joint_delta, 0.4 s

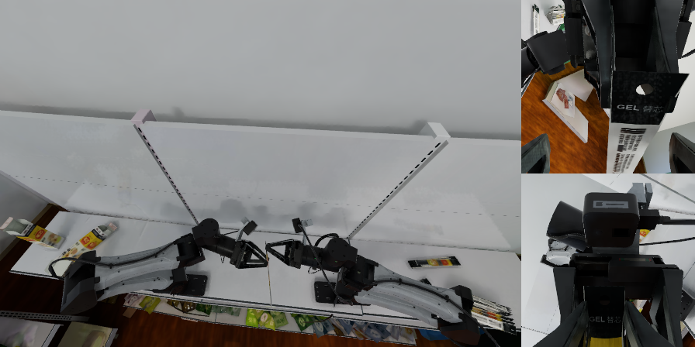R joints 70 32 25 6 -11 65, 70 -30 291, 17 99 -2, 42 -9 -90, 24. L joints -61 53 26 23 44 -64, 40 -11 262, -28 -96 -5, -39 6 92, 77. Camera -121 -12 882, 62 3 -78, 5 -100 0

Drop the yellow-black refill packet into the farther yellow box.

R500500500500500500496 L498506526498482506501
